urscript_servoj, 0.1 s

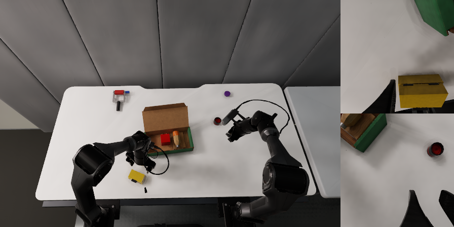R joints -10 96 -62 18 50 -66, 346 -288 151, 24 25 -94, 72 -69 0, 37. L joints -36 108 -56 2 54 -13, 206 139 45, -23 11 -97, -41 -91 -1, 79. Camera -46 5 1025, 49 -1 -87, 0 -100 1
servoj([-0.1662, 1.6671, -1.0753, 0.3178, 0.8756, -1.1527]) # right
rq_move(159) # right
servoj([-0.6218, 1.8842, -0.9821, 0.0323, 0.9401, -0.2343]) # left
rq_move(54) # left

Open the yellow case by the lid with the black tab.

servoj([-0.6227, 1.8311, -1.0427, 0.0288, 1.0487, -0.2288]) # left
rq_move(52) # left
